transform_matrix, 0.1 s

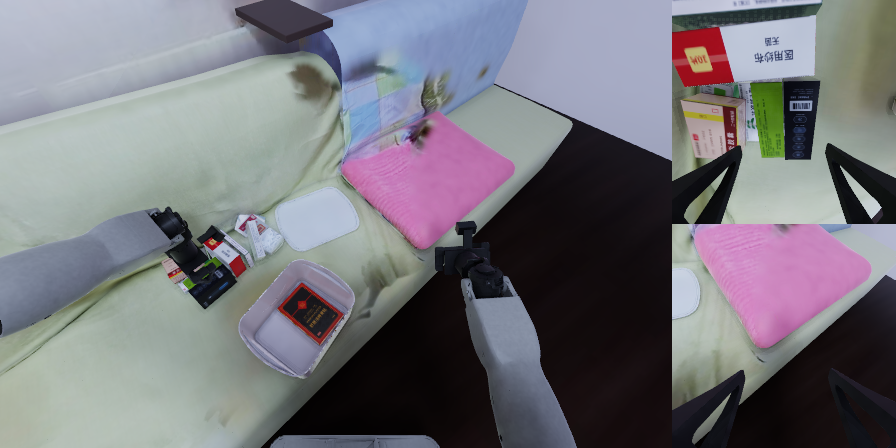R 605 -276 169, 80 -7 -60, 1 -99 13, 89. L 559 442 125, 1 0 -100, -68 -74 -1, 89. Base. Camera 160 60 886, 59 0 -80, 0 -100 1
right matrix: 0.601 0.014 0.799 0.605 0.111 -0.992 -0.065 -0.276 0.792 0.128 -0.598 0.169; gripper: 0.089
left matrix: 0.735 -0.678 0.009 0.559 -0.678 -0.735 0.000 0.442 0.007 -0.006 -1.000 0.125; gripper: 0.089
base: 0.000 0.000 0.000

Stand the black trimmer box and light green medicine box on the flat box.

right matrix: 0.600 0.014 0.800 0.605 0.111 -0.992 -0.066 -0.276 0.793 0.128 -0.596 0.169
left matrix: 0.741 -0.672 0.007 0.560 -0.671 -0.741 -0.007 0.440 0.010 0.001 -1.000 0.123; gripper: 0.090
